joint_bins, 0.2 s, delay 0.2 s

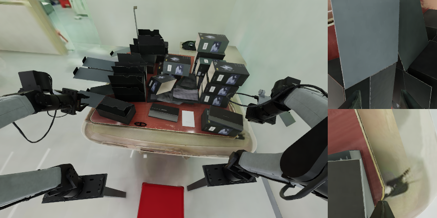R joints -37 69 48 -49 -2 -9, 207 -460 106, 28 -17 -95, -47 -88 2, 0. L joints 14 73 43 -19 24 -66, 340 322 133, 68 -26 -69, 65 -23 72, 32. Camera -68 0 567, 61 -8 -79, -8 -100 4

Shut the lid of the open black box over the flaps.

128 130 119 140 128 128 0 154 138 123 145 158 140 117
